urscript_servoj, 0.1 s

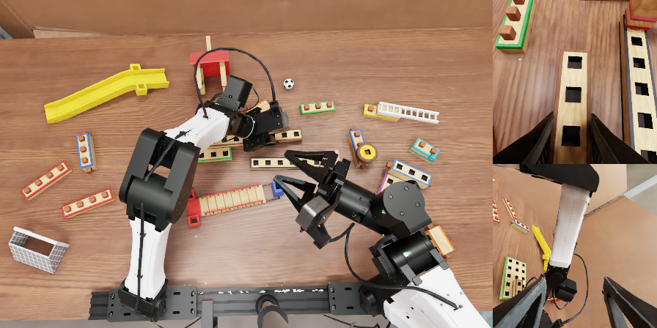R joints 26 41 27 14 -35 -60, 218 -37 311, 49 87 2, 42 -26 87, 53. L joints -24 129 84 -21 37 53, 406 -45 24, 5 -70 -72, -100 -7 1, 33. Camera 27 32 872, 34 0 -94, -2 -100 -1
servoj([0.4501, 0.7233, 0.4725, 0.2429, -0.6059, -1.0393]) # right
rq_move(105) # right
servoj([-0.4269, 2.2448, 1.4737, -0.3681, 0.6517, 0.9228]) # left
rq_move(163) # left

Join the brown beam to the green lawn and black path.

rq_move(103) # right
servoj([-0.4269, 2.2452, 1.4737, -0.3663, 0.6513, 0.9228]) # left
rq_move(255) # left
